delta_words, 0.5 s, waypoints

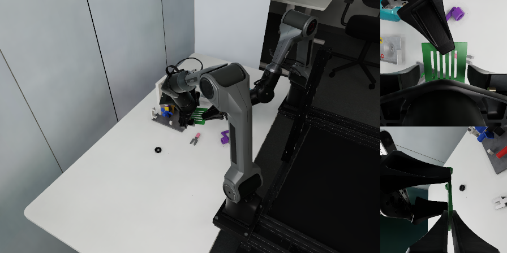R 59 696 794, -91 40 -13, 32 86 39, 4. L 14 694 804, 29 87 40, -22 47 -86, 76. Camera 851, 0 69 73, 100 0 0

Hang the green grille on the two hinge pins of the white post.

R right 0 tipaway 0 close 4 L left 9 up 35 near 18 tipaway 0 open 1
